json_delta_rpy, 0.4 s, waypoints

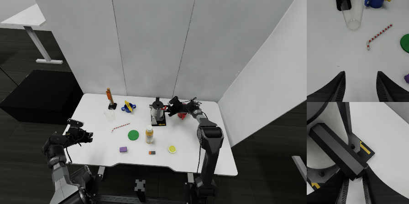R 499 -137 116, 42 57 -71, 81 -59 0, 16. L 206 328 217, 63 -14 -77, -19 -98 2, 37. Camera -116 -43 938, 63 3 -77, 8 -100 3

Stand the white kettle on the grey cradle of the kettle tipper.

{"right": {"position": {"x": 0.0, "y": -1.5, "z": -12.8}, "rotation": {"roll": 0.1, "pitch": 0.1, "yaw": -0.1}, "grip": 0.00}, "left": {"position": {"x": 0.1, "y": 0.2, "z": 0.0}, "rotation": {"roll": 0.0, "pitch": 0.0, "yaw": -0.1}}}
